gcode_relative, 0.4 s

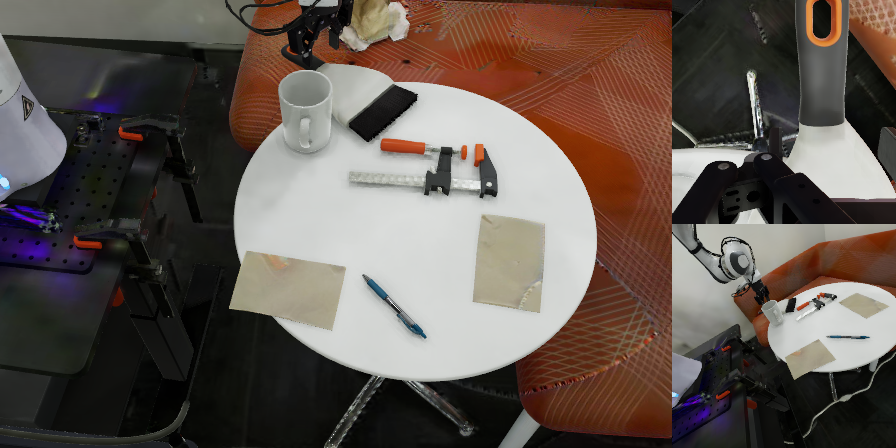R 411 370 60, -2 1 -100, 65 76 -1, 65. Camera 557 -610 931, -7 56 -82, 99 12 0

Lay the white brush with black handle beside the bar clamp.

G91 G1 X-10.6 Y1.8 Z-1.4 A0.1 B0.2 C1.8 S64.2
